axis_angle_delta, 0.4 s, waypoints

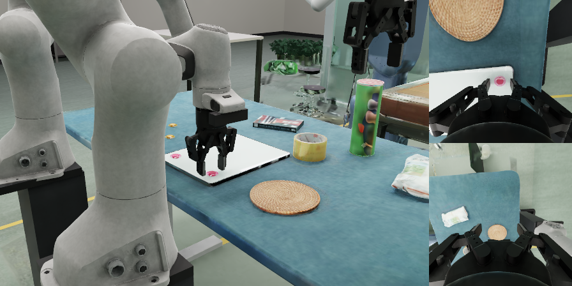R 344 -441 329, 1 -1 -100, -100 2 -1, 85. L 306 -54 32, 0 0 -100, -100 2 0, 50. Camera -265 -823 449, 56 75 -35, 80 -60 0

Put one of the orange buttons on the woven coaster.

right position: -0.1 0.1 0.1
left position: 0.1 0.7 2.5; rotation: 0.04 -0.99 0.14 0.8; gripper: 5.0
